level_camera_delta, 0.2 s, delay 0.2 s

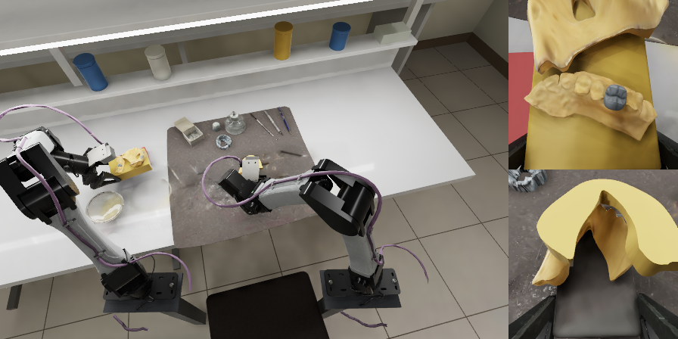R -29 817 482, -2 64 77, 100 0 2, 54. L -473 767 489, 57 77 28, 41 2 -91, 70. Camera 861, -2 84 54, 100 2 0

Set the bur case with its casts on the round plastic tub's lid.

R502526499499500499459 L464519561498499499458
